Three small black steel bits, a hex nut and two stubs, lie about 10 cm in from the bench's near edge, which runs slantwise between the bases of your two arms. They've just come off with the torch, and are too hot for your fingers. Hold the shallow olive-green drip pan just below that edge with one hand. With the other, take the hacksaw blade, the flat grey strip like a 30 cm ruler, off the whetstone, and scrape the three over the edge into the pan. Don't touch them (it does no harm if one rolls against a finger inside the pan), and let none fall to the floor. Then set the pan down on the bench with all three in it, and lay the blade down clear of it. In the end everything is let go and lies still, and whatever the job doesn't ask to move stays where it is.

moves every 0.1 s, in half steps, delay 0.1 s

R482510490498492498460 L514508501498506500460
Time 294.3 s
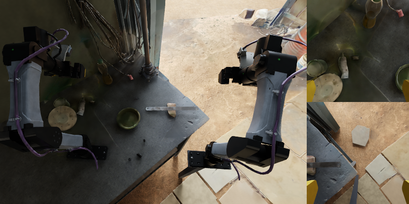C560 R588637352503588548600501492093 L412636364505588548600499492093

R463520482495484495460 L528514502496514499460
R441530470493476493460 L545526501494522501471
R430524461496470487468 L555532503494526501490
R440516461498474487478 L550530504494526501495
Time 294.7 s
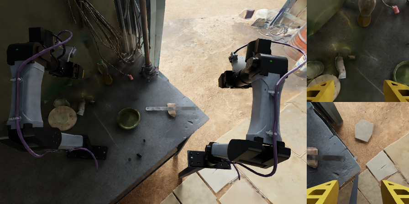C560 R579643349498591542600500504028 L418640364508589544599499484046

R442518464501474486494 L552528506496528501500
R444524464499474485500 L555528509497530504500
R444528464497474485500 L558532508495530503500
R444524466501476486500 L557534510495530503500
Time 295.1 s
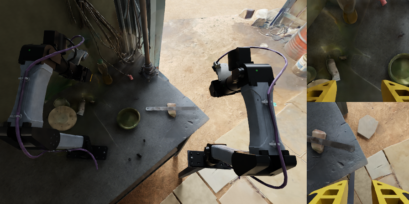C560 R568648343496592538597495523022 L427644364514591540595499470045

R444524466501476484500 L557534510495530503500
R447524469503480486500 L553534509495530503500
R449524471505480485500 L558534508495532503500
R446526473505480485500 L560536508493532503500
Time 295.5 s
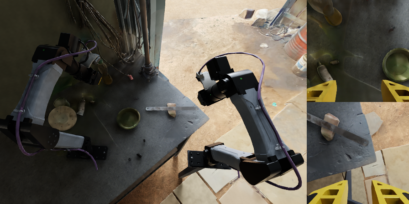C560 R557654337496594534591489541022 L435649364518592535590499457045

R450522476507482487500 L558534506493530503500
R449522478507482487500 L558536506493532503500
R447526477509480487500 L561538502493534505500
R451524480509482487500 L557534501495532503500
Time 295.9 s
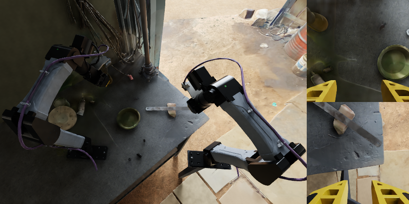C560 R546659332497594533581483556022 L444653365520594528582499443045

R448528483507482487500 L561538500495532503500
R444530487507480485500 L562538498495532505500
R447532489507482485500 L558536497493530505500
R445534489509478486500 L560538498493532505500
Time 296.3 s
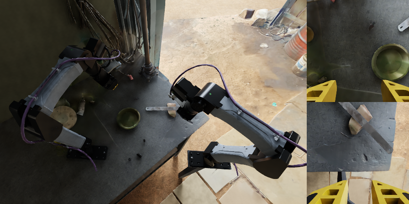C560 R536664327498594533569477568022 L454659364522595522573499431045

R441532488511478486500 L560538496495534505500
R447528491509480487500 L556532495495532503500
R442532492509478487500 L558534495495532505500
R440534492511476486500 L560536494495534505500
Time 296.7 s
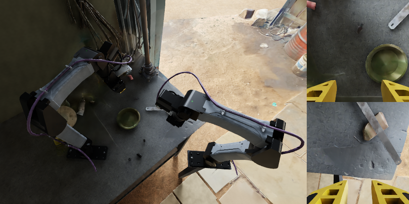C560 R527669324499594535557472577022 L462664363522596516562499421045

R447530491511476488500 L556530495495530505500
R442532492513472486500 L560526496497532504500
R438534494513470486500 L564524497499534504500
R446530495513472486500 L559516500500532502500
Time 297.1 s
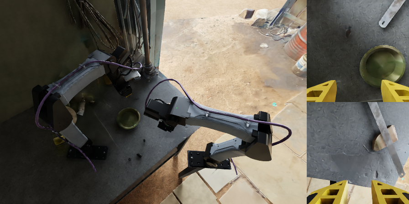C560 R517674321500593537543467584022 L470671361520598509549498413045

R440532494513470486500 L564518499500534502500
R436528495517466487500 L566522497499534504500
R443522499515470489500 L558518495501530504500
R435524499516468491500 L563524492499534504500
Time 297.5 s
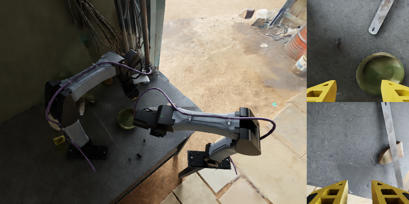C560 R508682318500592540526462589022 L480676360518598504535497406045

R428522502518464491500 L562526494501534506500
R433514501518468493500 L556520497501530504500
R424516501518466493500 L556528495501532506500
R418516502519464496500 L556532493500534508500
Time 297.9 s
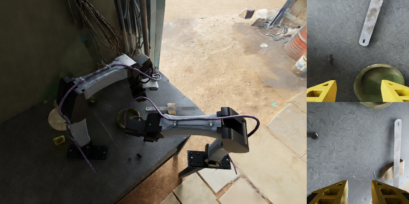C560 R499688317499590543510457590022 L488680358516599501521497402045

R422514503517468497500 L554530497501532506500
R420520502517466495500 L552540494500530508500
R415522505519466496500 L548546493500530508500
R415522505519466498500 L548546495501528506500
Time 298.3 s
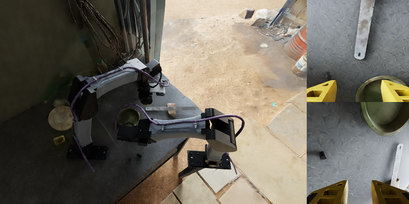C560 R489693316495588547493453588022 L497687357512599498507497400045

R422524511516472499500 L533548497501522504500
R433518517514480501500 L520542500502516502500
R438512522512486502500 L512538502502510502500
R449510520512490502500 L505542497499508504500
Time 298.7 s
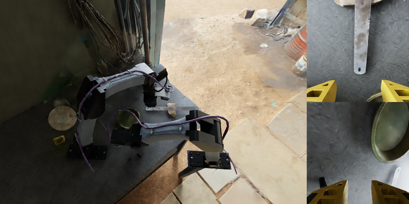C560 R480699317491587549482450585022 L502692358513599499499499400045

R460504518510492502500 L498544491496506507500
R468504518510494502500 L494542489496506507500
R472502519508498502500 L494536491496506507500
R474502519508498502500 L494536489496506507500
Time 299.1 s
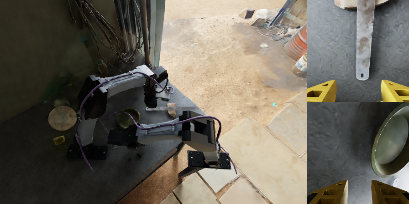C560 R476702318489586550479449583022 L502696358513599499498500400045

R475502522508500502500 L494534489496506507500
R477502522508500502500 L494536489494506507500
R477502524508500502500 L492538488494504507500
R482500521506500501500 L492534488494504507500
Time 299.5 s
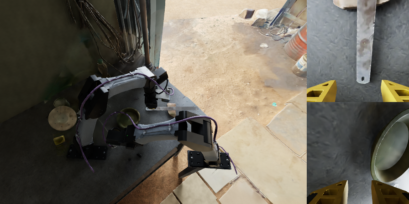C560 R474704319488586550479449583022 L503698358513599500498500400045

R484496517506500501500 L492528488494504507500
R487494516506502501500 L492522488494504507500
R487492514506502501500 L492522488494504507500
R489494512506502501500 L492520488494504507500
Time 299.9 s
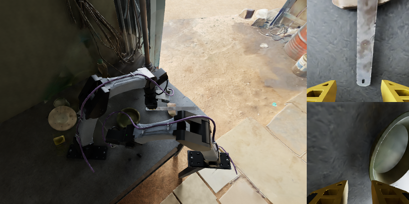C560 R473704319488586550479448583022 L502699358513599500498500400045

R491494513506502499500 L490520488494504507500
R494496511 L492518488494504507500
R498496510 L494512491497504505500
R503498505 L497506493
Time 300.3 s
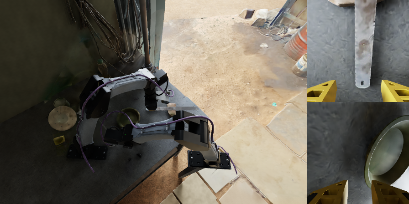C560 R471703320488584552480446582022 L502701357511599498497499400045

R504500503 L495500495
L495500497
L495500497
R502502498 L496498499
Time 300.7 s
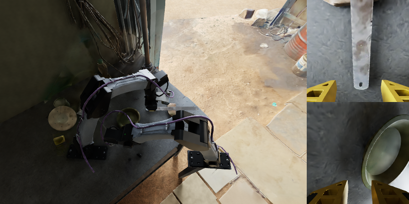C560 R471703321488584553480446582022 L502702357511599498496499400045

R504502499 L496498499
R504502499
hold
hold
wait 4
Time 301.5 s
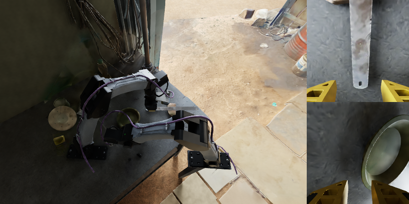C560 R471703321488584553480446582022 L501702356510600498496498400045

hold
R496510509 L500512498
R493516517 L499524496
R492518519 L501528496
R489518516 L510526502
R482512511499498506500 L516520509506502493500
R478512510500498508500 L518522510506502493500
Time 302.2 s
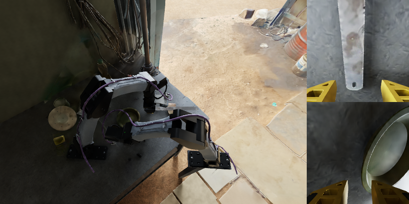C560 R473707324492585553478447582022 L499706355507600496496496400045

R478512510500498510500 L516524509506502493500
R480510506500498510500 L517522507505500495500
R482512507498498508500 L515524507503500495500
R485516505499498506500 L517524507503500495500
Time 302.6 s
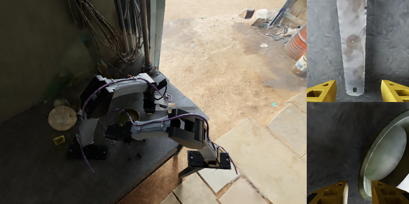C560 R471708326490584553479446581022 L500708355508600497495497400045

R487520505 L515526507
R487514502499498506500 L513522507
R488508500498498508500 L513516507
R488504498498498508500 L515510507
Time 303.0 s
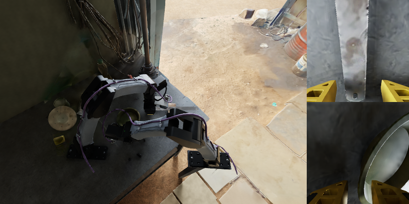C560 R471709327491584553478446581022 L500710355508600497495497400045

R490504498498500508500 L513510507
R493506496497500505500 L513510507
R493506496497500505500 L511510504
R495506497 L508506502
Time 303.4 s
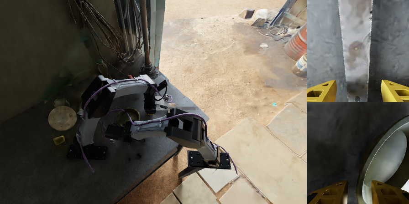C560 R470709327489584554479445581022 L501711356510600498495498400045

R497506495 L504502501
R501506496
R503506496
R502504498
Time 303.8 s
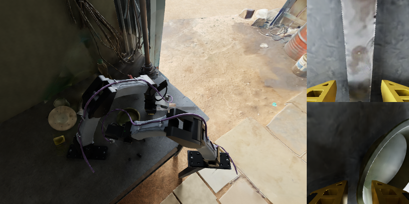C560 R470710326488584553479446582022 L501711356510599498495499400045

hold
hold
hold
hold
R502500500500500500478 L500500498500500500460
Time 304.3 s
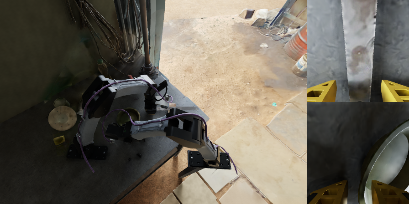C560 R470710326488584552479446582022 L501711356510599498495499400045

R500500500500500500478 L500500498500500500460
R502500498500500500493 L500500498500500500477
R501502494498500500493 L500500498500500500478
R501502494498500500493 L500500498500500500478
R503502496 L500500498500500500478
R503476496502498500493
R503452496506496501493
R520444473508492502493 L498482498499500506490
R535436450508490502493 L498462498500500510490
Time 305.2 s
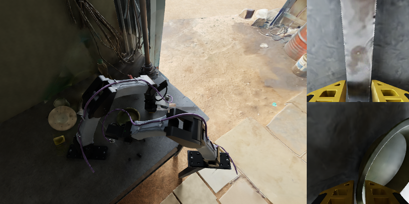C560 R470710327488584553479445581008 L501711356510599498495499400023

R543430437509488504493 L498448500499500514490
R537432428511490506493 L491444492502492513490
R534436433512492511493 L479450483504484513490
R535440438512496513493 L466456469502480513490
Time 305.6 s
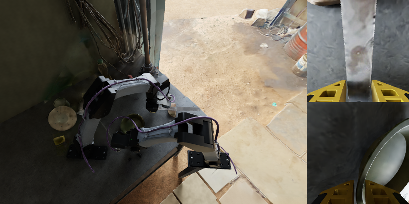C560 R479707313487585551470448580008 L502707353505600497496497400023

R526444462512500513493 L470456478504482509490
R524446464513500515493 L467452473505480505490
R529448459513500515493 L467450473508476502490
R537450446514496513493 L462452464508472500490
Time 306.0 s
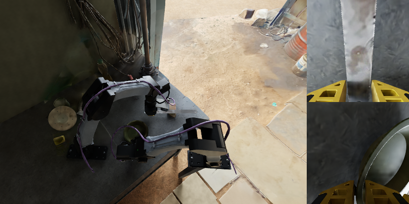C560 R485707304485586549467449579008 L497706347500600495503495400023

R522446462515498515493 L476456477509476498490
R523448466515500515493 L482458480511476496490
R530450463516500513493 L482464478511472494490
R540452453516498511493 L474466468511470494490
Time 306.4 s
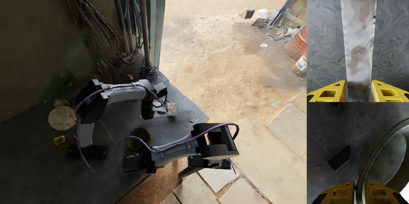C560 R490706294481586548464449578008 L492705340497600494514494401023

R529452467516500511493 L485464483512476492490
R531452469516500511493 L489462484512474490490
R537456467516500511493 L488466479512470490490
R546456454516498511493 L478468465512468492490
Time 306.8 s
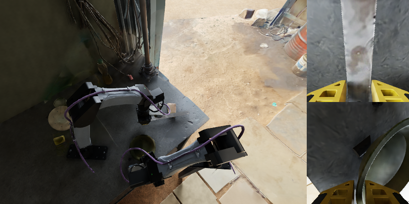C560 R496706284479586547461448576008 L488705333497600494524495403023

R533456470516498511493 L488468479512474492490
R532458474516500511493 L488468477512472492490
R537458469516500511493 L484472470512468490490
R545458460516498511493 L472474456512464492490
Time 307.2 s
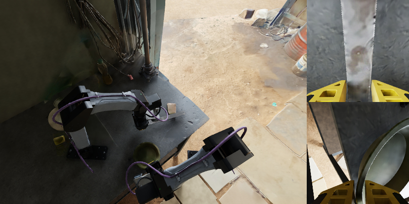C560 R502706274476585546458448574008 L484704325497600494535496407023

R549458449514494511493 L469472449512462492490
R550460453514496511493 L472472447512460492490
R547460459514498511493 L471476449512460492490
R546462456512498511493 L470478447510462492490
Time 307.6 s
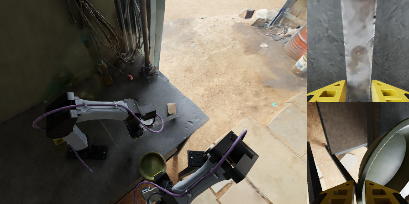C560 R510705262472585545454447571008 L477703313497600495548497412024

R542464451512496511493 L468480445510462492490
R538466453512496511493 L472480447510462492490
R531484455513496509493 L472480445508464491490
R528500463513498509493 L470482445508462491490
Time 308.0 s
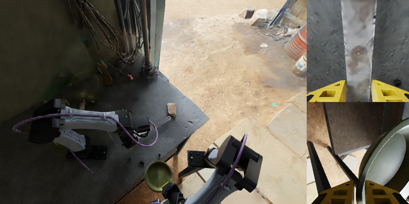C560 R518705252469584544451446569008 L471703301497600496559498419024

R522506472513500509493 L469484451507466493490
R509524486511500508493 L466484448507466493490
R493540494508500510493 L464486446505466495490
R485540501506500511493 L466486454505470495490
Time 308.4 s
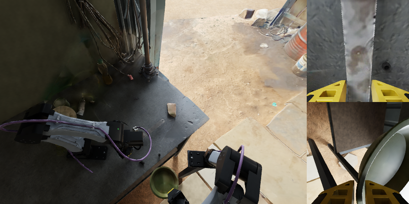C560 R522712248470584546450445567008 L465703290499600497566498425024

R485552505508500512493 L464486454505470497490
R484558507508498512493 L459488449504470499490
R483542505506498511493 L467488463504474499490
R483534505505498513493 L466488465504472499490
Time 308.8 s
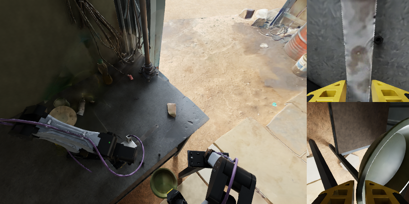C560 R523724248471583547450445567008 L459703280499600497571498429024

R481526502505498513493 L465488460504470499490
R483514505508498512493 L459490449504474499490
R485502511510498510493 L459490451504472499490
R487488512510498510493 L464492458504468499490
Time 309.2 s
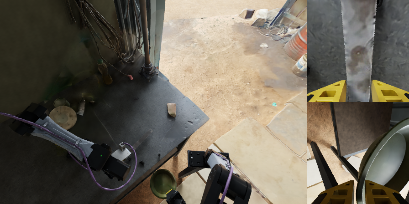C560 R522729247470584545451446568008 L454703270499600498575500434024

R487484512510498510493 L467492461503468496490
R489482514510498510493 L480492480503474496490
R489482516512498511493 L488502487503476496490
R489482516513496509493 L495512493503480496490
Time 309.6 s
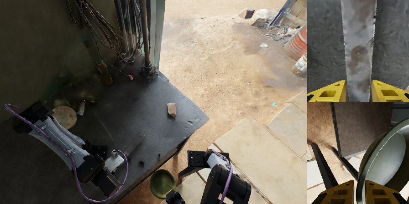C560 R522729247469584545452446569008 L449704265498600499580501441024

R489484514511496508493 L499512494501486496490
R493486513511498506493 L505516497501490494490
R496488511507498504493 L511514498499492494490
R498490508506498501493 L510516500501494494490
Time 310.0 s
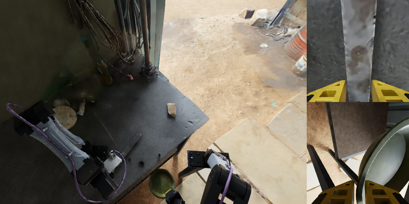C560 R520728248466581547453442567008 L447707264498600499583502444024

R501494504 L512512500501494494490
R502496502 L512510500499496494490
L512510500499496494490
L510512502501496494490
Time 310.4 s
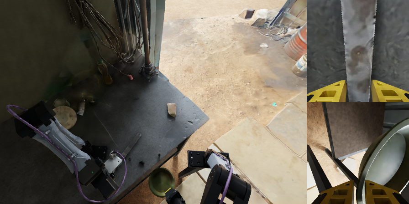C560 R520727249466580549453440565008 L447710264498600499583501445024

L512508500501496494490
L510502500501496494490
L510498500
L508498502
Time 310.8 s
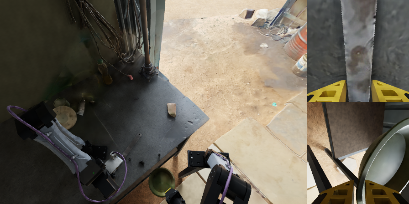C560 R520727249466580549453440565008 L448712264499600500584501445024

L508498502
R499498496 L508498502
R499498496 L506498501
R499498496 L504498501
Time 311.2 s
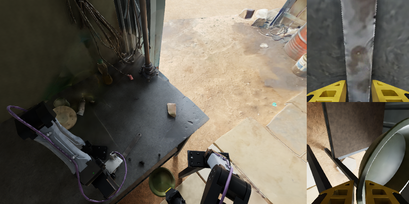C560 R520727249466580549453440565008 L448712264500600499584500446024

R499498496 L504498503
R499498496 L504498503
L504498503
L504498503
